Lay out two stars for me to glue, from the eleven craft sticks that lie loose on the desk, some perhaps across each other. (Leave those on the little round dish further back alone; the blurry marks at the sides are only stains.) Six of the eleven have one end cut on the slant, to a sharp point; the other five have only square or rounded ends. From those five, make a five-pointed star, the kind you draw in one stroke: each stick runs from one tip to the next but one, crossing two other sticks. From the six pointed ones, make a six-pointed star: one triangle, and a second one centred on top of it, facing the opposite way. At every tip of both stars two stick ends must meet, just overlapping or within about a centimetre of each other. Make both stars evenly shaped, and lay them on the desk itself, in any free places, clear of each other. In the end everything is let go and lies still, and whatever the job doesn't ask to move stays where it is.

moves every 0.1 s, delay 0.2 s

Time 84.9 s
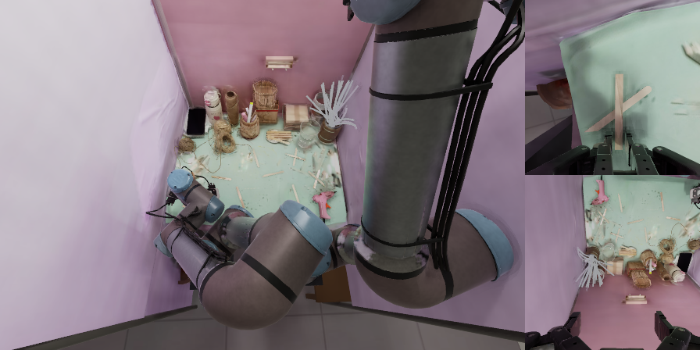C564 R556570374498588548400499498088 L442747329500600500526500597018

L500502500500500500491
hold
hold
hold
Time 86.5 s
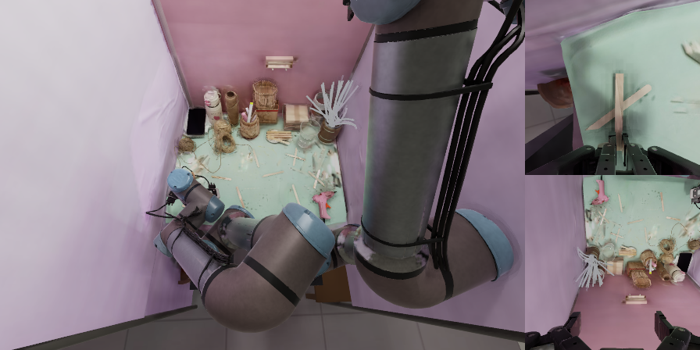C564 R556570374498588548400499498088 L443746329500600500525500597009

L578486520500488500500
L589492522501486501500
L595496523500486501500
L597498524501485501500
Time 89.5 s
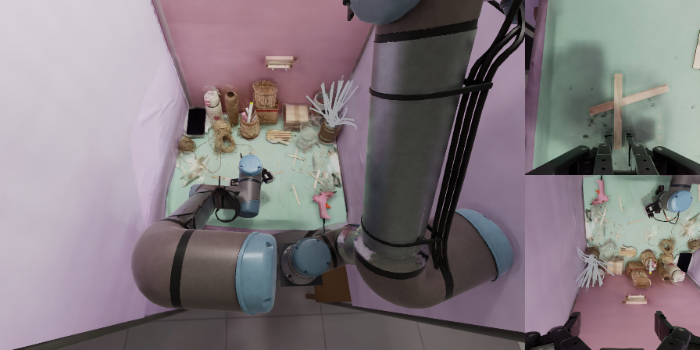C564 R556570374498588548400499498088 L496747342500600500496500600018

L467469533500507500500
L451470549500511500500
L440477560500513500500
L433485565500515500500
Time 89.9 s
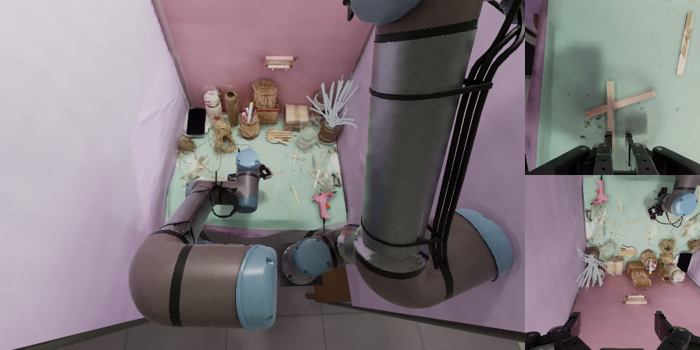C564 R556570374498588548400499498088 L493742346500600500499500600018

L442492556500513500500
L452496545500510500500
L468499530500507500500
L481500518500504500500
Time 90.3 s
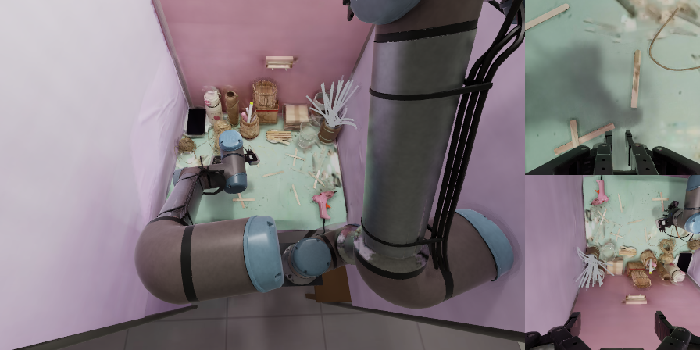C564 R556570374498588548400499498088 L479737361500600500510500599018

L490500510
L495500505
L498500502
hold
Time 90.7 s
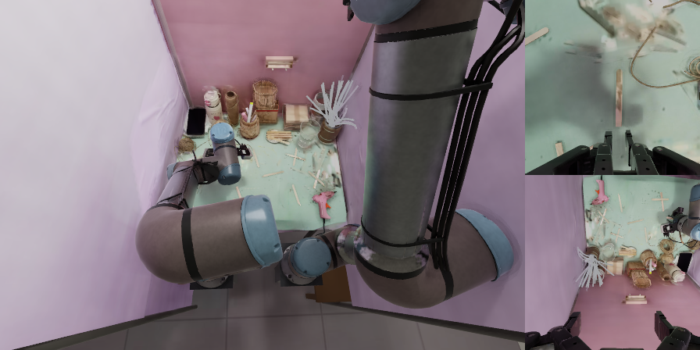C564 R556570374498588548400499498088 L472737366500600500515500599018

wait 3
L490510501
L481520502
L474528503
L471534503
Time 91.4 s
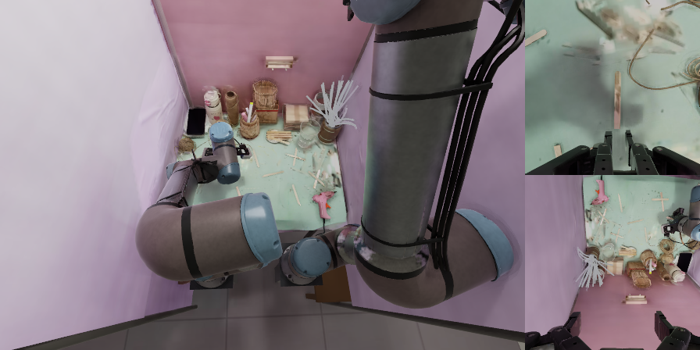C564 R556570374498588548400499498088 L471737367500600500515500599018

L476530502
L483525501
L490518500
L495512500
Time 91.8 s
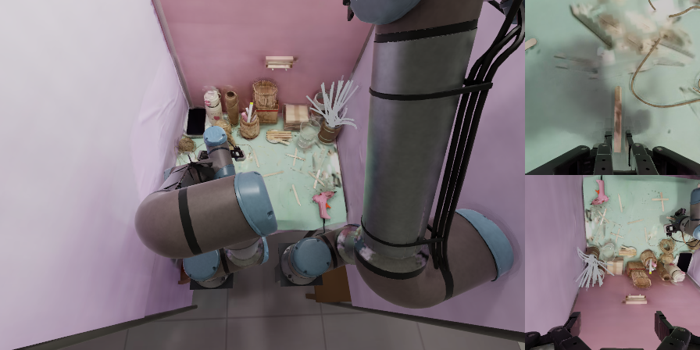C564 R556570374498588548400499498088 L465744368500600500515500599018

L497508500
L499505499
L500503499
L500502499
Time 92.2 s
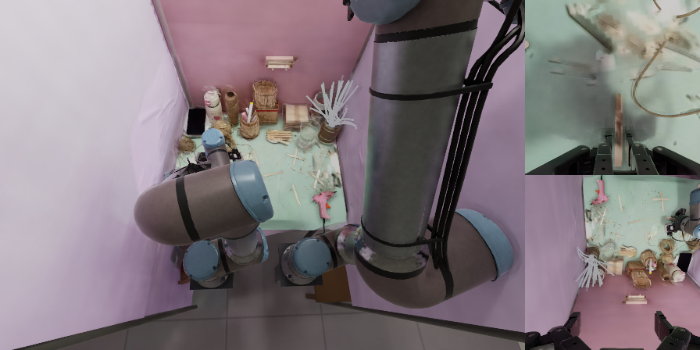C564 R556570374498588548400499498088 L463748368500600500515500599018

L500502499500500500491
L500501499500500500491
L500501500500500500491
hold
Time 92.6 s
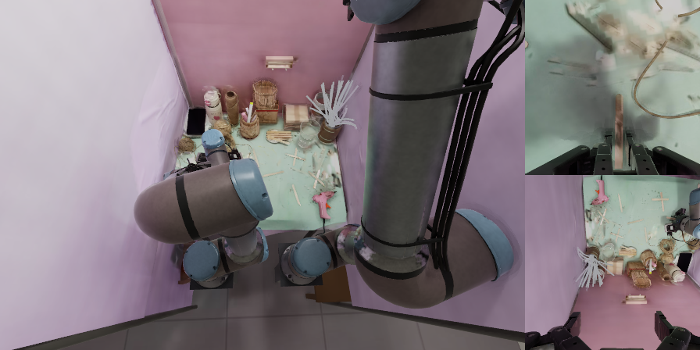C564 R556570374498588548400499498088 L463748368500600500515500599018

L500494500
L500489500
L500481500
L499475501
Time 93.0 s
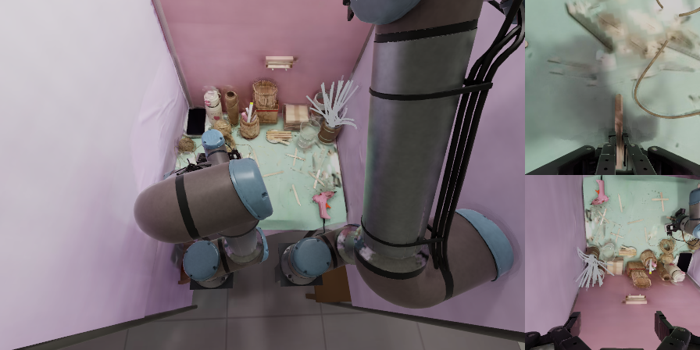C564 R556570374498588548400499498088 L463748368500600500515500599009

L499478501
L500484501
L500490501
L500494501
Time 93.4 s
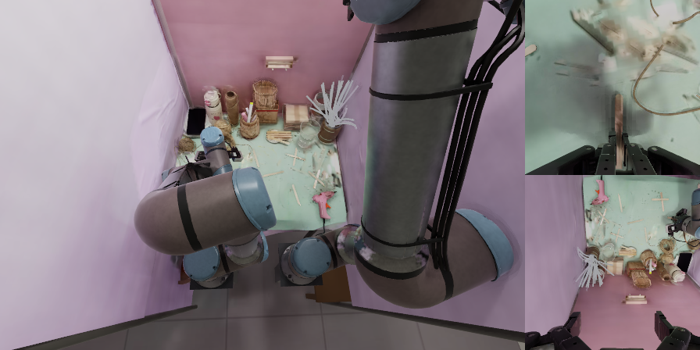C564 R556570374498588548400499498088 L463744368500600499515501599009

L500496501
L500497501
L500498501
hold
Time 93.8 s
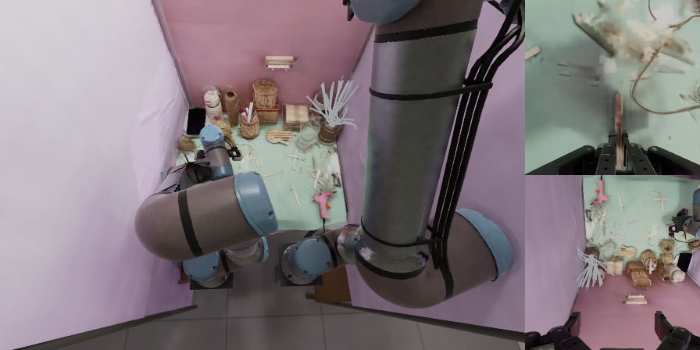C564 R556570374498588548400499498088 L463742368500600500515500599009

hold
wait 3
L507496495500493500500
L514492490500486500500
L532492477500468500500
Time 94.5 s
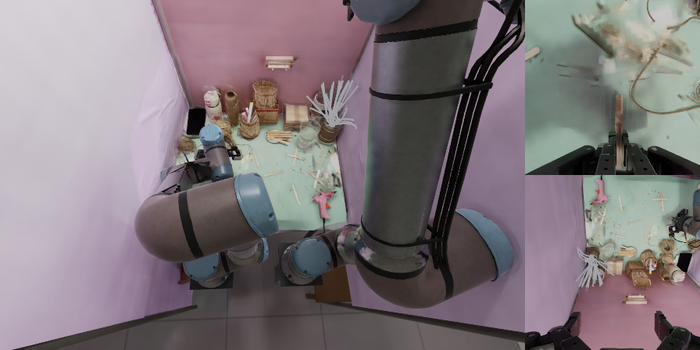C564 R556570374498588548400499498088 L463742368500600500515500599009

L548494465500453500500
L559498457500442500500
L565502452500436500500
L556510458500445500500
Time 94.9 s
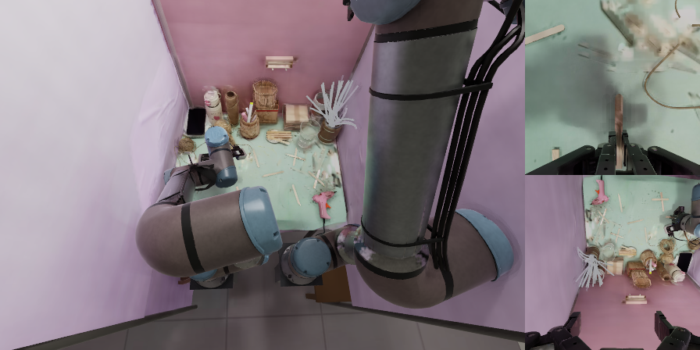C564 R556570374498588548400499498088 L470740364500600500493500600009

L545516465500455500500
L530519476500470500500
L517520485500482500500
L509517492500490500500
